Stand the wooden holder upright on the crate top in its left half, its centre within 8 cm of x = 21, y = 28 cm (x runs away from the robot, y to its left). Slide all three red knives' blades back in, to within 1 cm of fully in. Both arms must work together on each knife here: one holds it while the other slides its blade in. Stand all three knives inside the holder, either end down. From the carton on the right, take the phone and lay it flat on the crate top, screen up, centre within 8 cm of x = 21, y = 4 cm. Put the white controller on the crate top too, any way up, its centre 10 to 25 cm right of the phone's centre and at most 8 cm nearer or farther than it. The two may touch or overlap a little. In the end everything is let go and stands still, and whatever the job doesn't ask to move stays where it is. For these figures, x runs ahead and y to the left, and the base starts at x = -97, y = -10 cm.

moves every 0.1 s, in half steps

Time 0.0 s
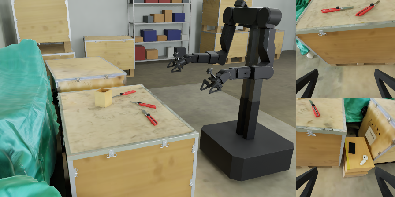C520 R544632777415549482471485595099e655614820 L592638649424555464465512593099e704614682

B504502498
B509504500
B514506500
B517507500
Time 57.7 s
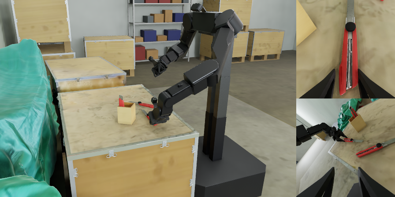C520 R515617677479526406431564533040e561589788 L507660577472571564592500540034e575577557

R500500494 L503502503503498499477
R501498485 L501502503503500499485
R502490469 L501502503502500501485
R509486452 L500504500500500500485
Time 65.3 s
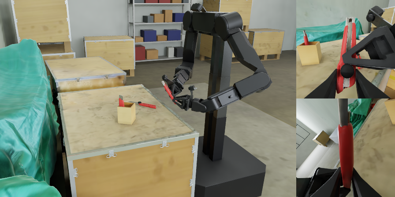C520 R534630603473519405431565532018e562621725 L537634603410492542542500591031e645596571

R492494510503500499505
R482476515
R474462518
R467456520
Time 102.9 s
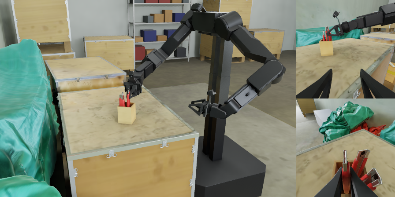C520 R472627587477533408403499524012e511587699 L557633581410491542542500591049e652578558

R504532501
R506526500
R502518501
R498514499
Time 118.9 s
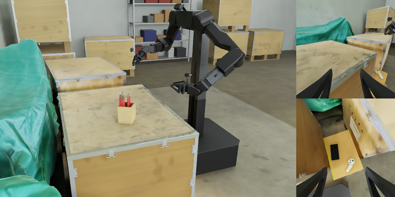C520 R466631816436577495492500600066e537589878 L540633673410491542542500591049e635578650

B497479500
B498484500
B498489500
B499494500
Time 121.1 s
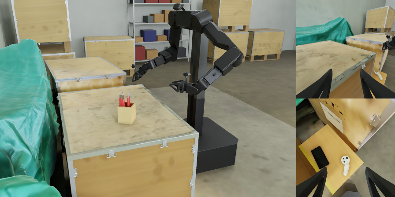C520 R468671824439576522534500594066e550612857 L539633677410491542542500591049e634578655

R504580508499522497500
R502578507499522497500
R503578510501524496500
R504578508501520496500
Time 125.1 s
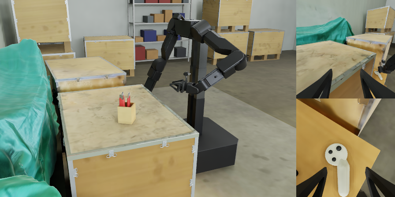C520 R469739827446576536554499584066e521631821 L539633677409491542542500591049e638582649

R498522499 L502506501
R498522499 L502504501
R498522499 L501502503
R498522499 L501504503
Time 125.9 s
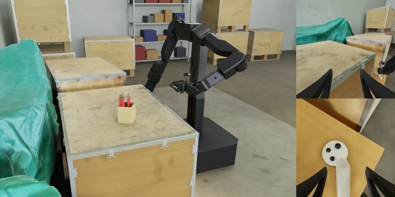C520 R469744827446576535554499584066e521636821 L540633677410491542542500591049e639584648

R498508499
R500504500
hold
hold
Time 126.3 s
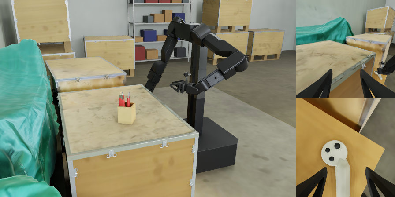C520 R469744827446576536554498584066e521636821 L540633677410491542542500591049e639584648

hold
hold
R506506502
R508506503
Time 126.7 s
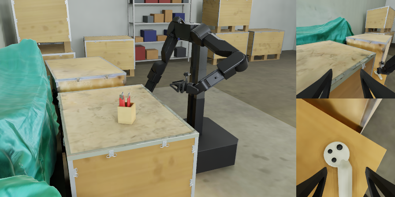C520 R468744826445576535554500584066e521636822 L540633677410491542542500591049e639583648

R504504501
R502504501
R502504501
hold
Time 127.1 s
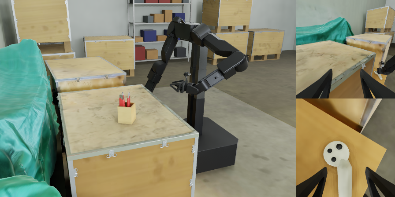C520 R468744826446576535554499584066e521636822 L540633677410491542542500591049e639583648

R503504503
hold
hold
hold
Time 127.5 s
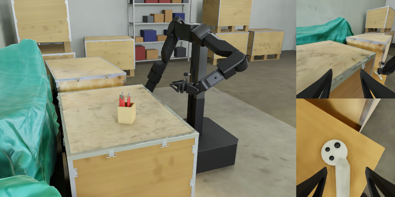C520 R469745827446577536554499584066e521637822 L540633677410491542542500591049e639583648

R496500499
R494500498
R494500498
R497508497
R495512496
R496518492499498502500 L499498502
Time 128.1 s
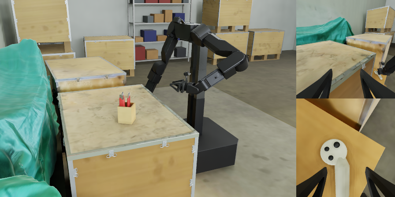C520 R469746827446577536554498584066e521637822 L539632676409492542542500591049e639583647

R496520494 L499506502
R498522493499496502500 L501502503
R500522494 L500508500
R502524494 L501504503
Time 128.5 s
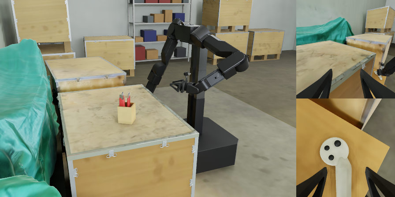C520 R469748826446576535553500584066e521640822 L539632676409491542542500591049e639583646

R500520494 L500508500
R503524492500496500500 L501506503
R503522492 L500506500
R500522494 L499504502
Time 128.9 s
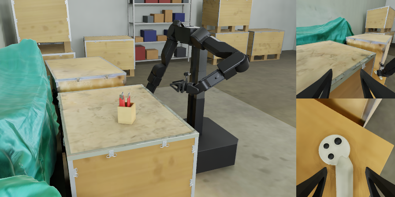C520 R469751826445576534553500585066e521643821 L540633676409491542542500591049e639583645

R500522494 L499506502
R501522496 L499506502
R501520496 L500506500
R499516496
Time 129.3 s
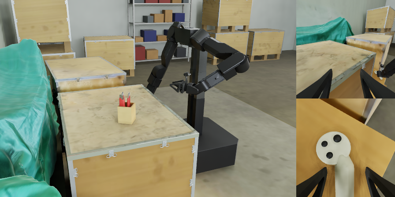C520 R469754826445576534553500585066e521646821 L540633677410491542542500591049e639584645

R499512496
R499508496
R499504496
R501504498
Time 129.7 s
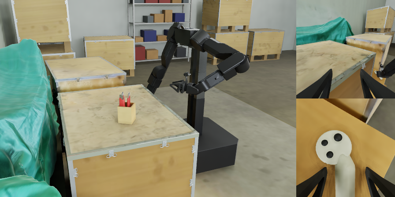C520 R469755825445576534552499585066e522647821 L540633677410491542542500591049e639584645

R501502498499498502460e498502499
R501502503501500498460e498500499
R487498500508482501463
R496502511499504502483
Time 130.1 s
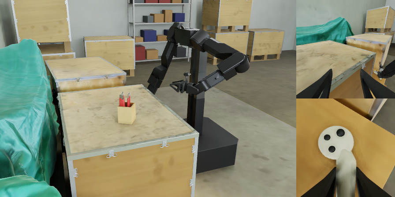C520 R469755823444576532550500587032e522647821 L540633677410491542542500591049e639584644

R503504516501504498484e503502503
R502504507501502498484e509506505
R499502502497506501490
R502504501
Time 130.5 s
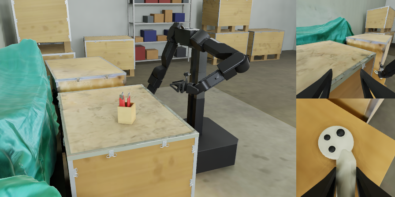C520 R469755825445576534552499586032e522647821 L540633677410491542542500591049e639584644

hold
hold
hold
hold
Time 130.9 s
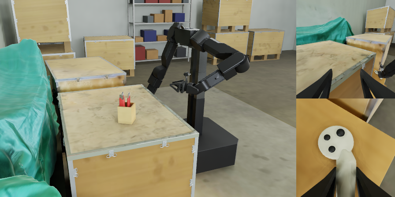C520 R469755825445576534552499586032e523647821 L540633677410491542542500591049e639584644

R497500501e509506505
R494496500e521512512
R487490495e537518520
R492482499501498503490e549522528
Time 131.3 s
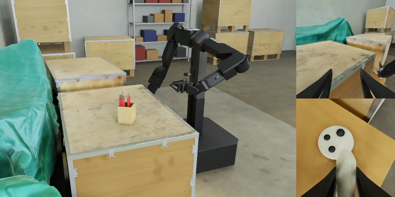C520 R469754825446577534551497586032e526649823 L540633677410491542542500591049e639584644

R492470499e557522536
R488458491500496506490e562520539
R486450484497498509490e560518539
R488448479495498509490e554514534
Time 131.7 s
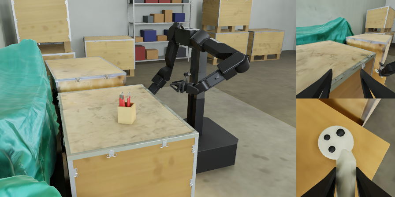C520 R470748824447577536553497585032e536652829 L540633677410491542542500591049e639584644

R494454481494498506490e545510529
R496466488496498505490e530506522
R496482494e515504512
R494492498
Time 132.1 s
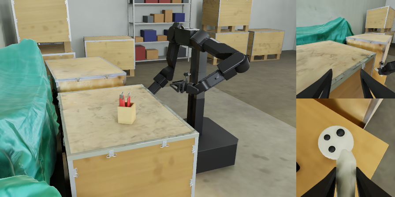C520 R470743822446577534552500585032e541652832 L540633677410491542542500591049e639584644

R497496501
R497496501
R497496501
hold
hold
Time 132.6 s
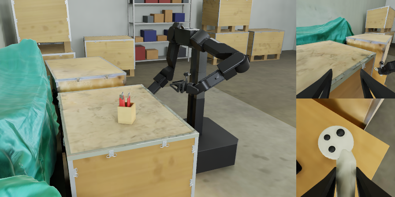C520 R469742822445577533552500585032e541652832 L540633677410491542542500591049e639584644

R503502503
R504504501
hold
hold
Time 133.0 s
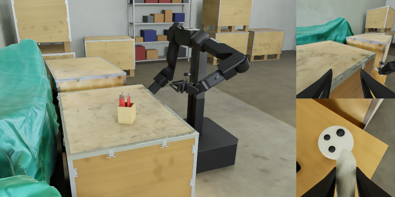C520 R470742822446577533552500585032e542652833 L540633677410491542542500591049e639584644

hold
R499494497500498500490
R498486495499496502490
R494468494499490502490
R495456492499488502490
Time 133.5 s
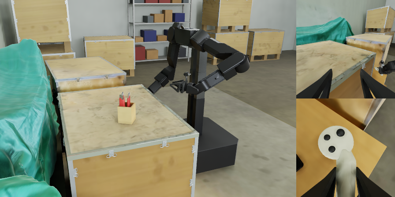C520 R470739822445578532548499587032e544652836 L540633677410491542542500591049e639584644

R488436487499484504490
R487426478499482504490
R482422474497480508490
R484422473496480505490
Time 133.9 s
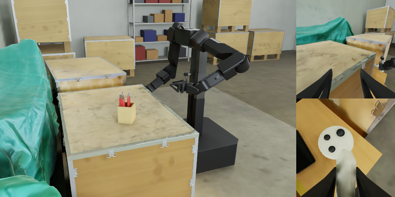C520 R469726819442577525538498593032e547650845 L540633677410491542542500591049e639584644

R487422478497480503490
R486422480498480506490
R487422478498480506490
R490424475497478503490
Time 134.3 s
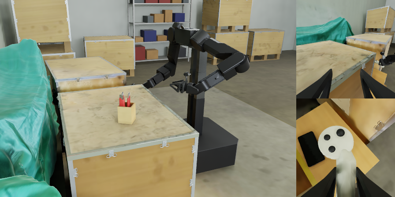C520 R468711816439577517525499597032e545646855 L540633677410491542542500591049e639584644

R491426478497480503490
R488424481499480504490
R491424478497480503490
R489424477497480503490
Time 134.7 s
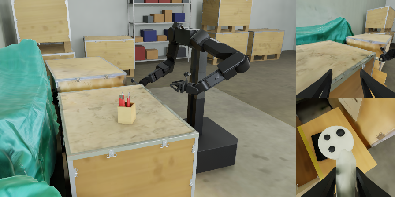C520 R468698814438578508511499599032e541640863 L540633677410491542542500591049e639584645

R487420478498480506490
R483420477498480506490
R479414475496480505490
R477412475496482505490
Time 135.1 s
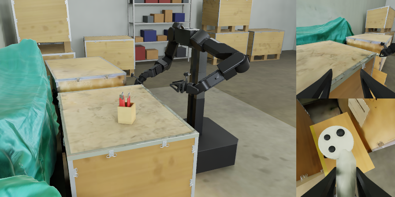C520 R467684811438579500498499600032e535633870 L540633677410491542542500591049e639584645

R479414475498482506490
R482416474497480508490
R484418475496480505490
R483420477496480505490
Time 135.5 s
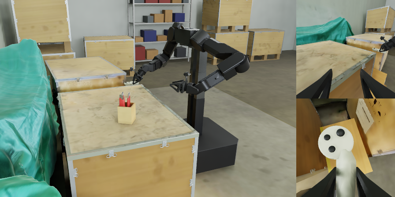C520 R466670808438578491485499599032e529626875 L540633677410491542542500591049e639584645

R479424465498482506490
R481434459498482506490
R481446442496482505490
R481458440497484503490
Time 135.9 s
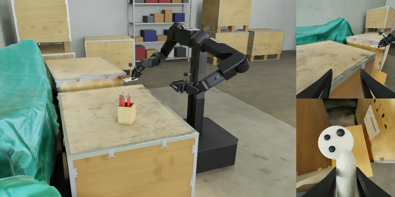C520 R464660800439578484473499596032e521623874 L540633677410491542542500591049e639584645

R477464428496484505490
R480468420497486503490
R482472419497486501490
R477474424497486501490
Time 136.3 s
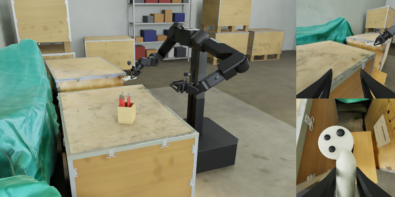C520 R462653786441577476462500592032e513624867 L540633677410491542542500591049e639584645

R474476429499488502490
R472478430499488502490
R475478427499486502490
R474478429499488502490
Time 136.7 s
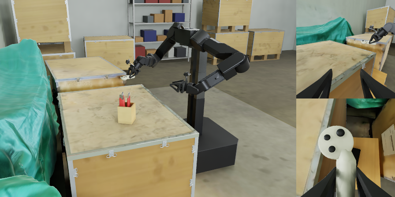C520 R460648772444577470452500588032e506624857 L540633677410491542542500591049e639584645

R475484427500490500490
R476486425498492499490
R474492425
R474496425500498500490
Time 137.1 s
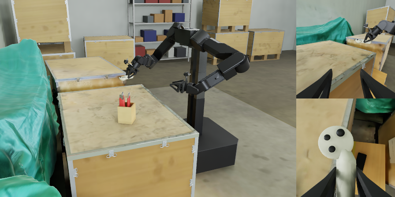C520 R457646758446577465447501585032e499625846 L540633677410491542542500591049e639584645

R475502423
R472502424
R474506425e466492422
R474504425e468488423
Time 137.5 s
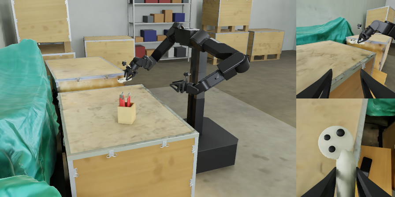C520 R455646744446577465446500584032e495625832 L539633677410491542542500591049e639584644

R474502425
R475502423
R477504422
R473504422
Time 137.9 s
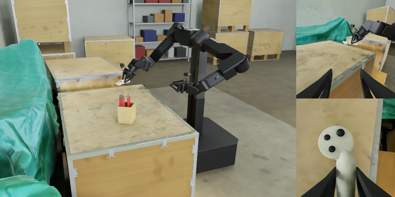C520 R452646730446577465446501584032e492624818 L539633677410491542542500591049e639584644

R472502424
R474504425
R476504425
R477506424
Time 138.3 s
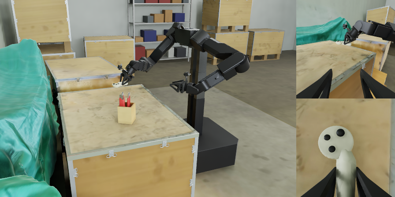C520 R449647716446576465446501584032e491622805 L539633677410491542542500591049e639584644

R478508431
R481512436
R482518445
R482524449
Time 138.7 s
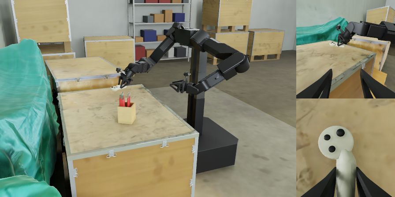C520 R448650704445576465446500584032e492620793 L539633677410491542542500591049e639584644

R484524456
R485522465
R485514476
R485512482e494480475
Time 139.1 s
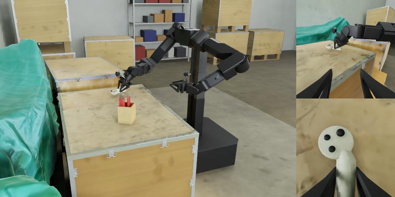C520 R447654698446577465446500584032e494619786 L539633677410491542542500591049e639584644

R485508482e491480478
R485504484
R493506485
R497508486
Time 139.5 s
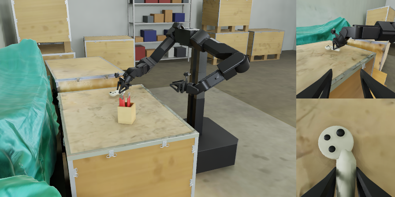C520 R446656696445576466447500585032e494617784 L539633677410491542542500591049e639584644

R495512490
R495512492
R496512494
R498510495e495488492
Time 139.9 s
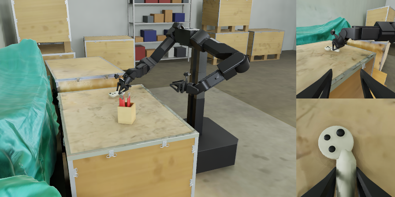C520 R446658695445576466447500585032e494617783 L539633677410491542542500591049e639584644

R499508496e492488493
R494502498
R493502502
R491502501
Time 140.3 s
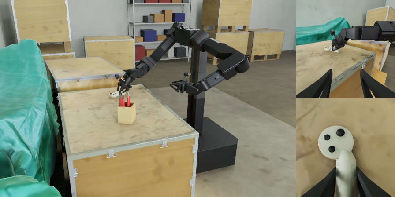C520 R446658694446576465446501584032e494616782 L539633677410491542542500591049e639584644

R491502501
R493502502
R496502501
hold
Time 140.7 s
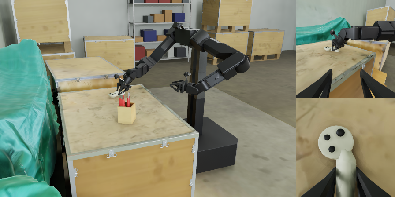C520 R445658695445576466447500585032e493615782 L539633677410491542542500591049e639584644

hold
hold
hold
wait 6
R501502498500500500531
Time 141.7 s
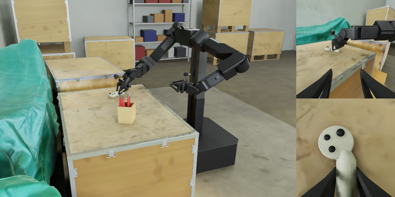C520 R445658695445577466447500585035e493615782 L539633677410491542542500591049e639584644

R501502498500500500531
R500502500500500500524
R499504502500500500505
R501498504
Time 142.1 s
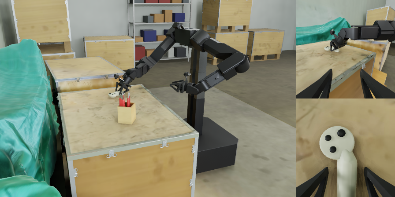C520 R445658694445577466447500585061e493615782 L539633677410491542542500591049e639584644

R502492505
R507476505
R511458504e479484516
R509446512496498505500e472480524
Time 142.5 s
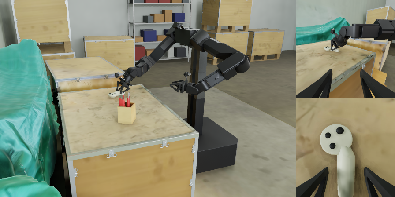C520 R447654696446578468449500586061e491613783 L539633677410491542542500591049e639584644

R507442517498496506500
R506458532499496502539
R502470543499496502539
R493480561499498502525
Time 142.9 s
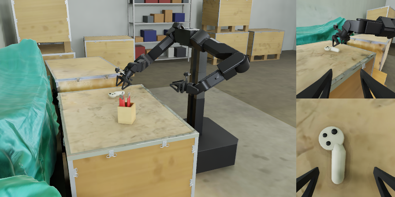C520 R447648703447579468448500586096e487611791 L539633677410491542542500591049e639584644

R487488572499500502506
R488494570
R492496569498498499500
R498500571499498497500
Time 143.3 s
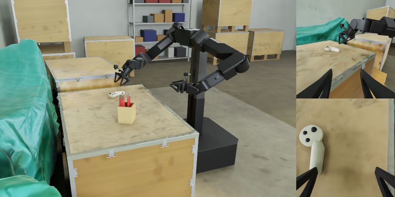C520 R443645717446578469449499586099e483611803 L539633677410491542542500591049e639584644

R497504573499500496500
R495504573
R495500573499500496500
R496502575
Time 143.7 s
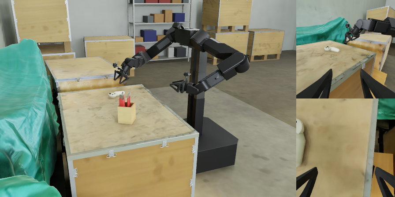C520 R440645731447580471450499586099e482610817 L539633677410491542542500591049e639584644

R494502575
R494504575499500496500
R495502573
R493504574499502497500
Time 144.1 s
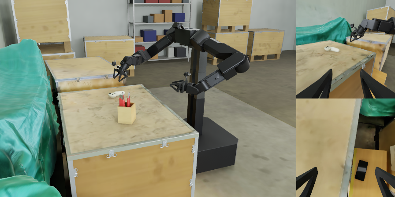C520 R437645745449581472450499587099e483610830 L539633677410491542542500591049e639584644

R496512575
R498520571499502496500
R498526571
R496528569498502499500
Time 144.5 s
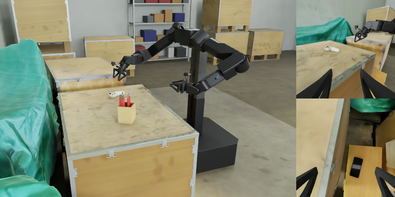C520 R435648758450582472451500587099e486610841 L539633677410491542542500591049e639584645

R498534570501504498500
R499538568
R498536565501502498500
R495540573
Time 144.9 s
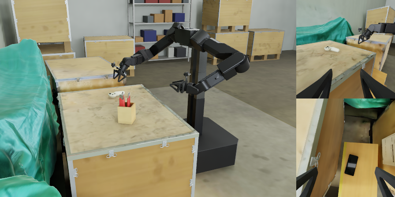C520 R434654770450583473452500588099e490610851 L539633677410491542542500591049e639584645

R494544575501506496500
R496546571501506496500
R491548571501506496500
R495558562504510495500
